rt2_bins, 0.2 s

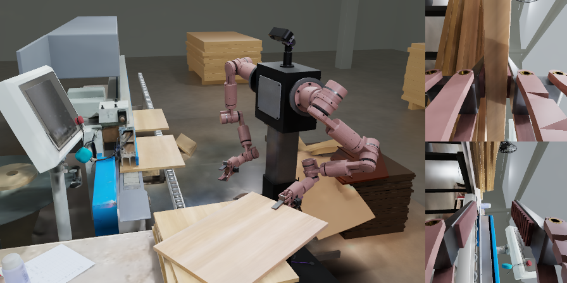R 259 -60 66, 69 72 11, -8 -7 99, 44. L 242 476 145, 85 53 -2, 2 1 100, 16. Camera 935 1679 923, -32 -88 -34, -94 34 0

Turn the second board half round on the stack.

0 128 128 128 128 128 128 115 122 132 128 128 128 115 255
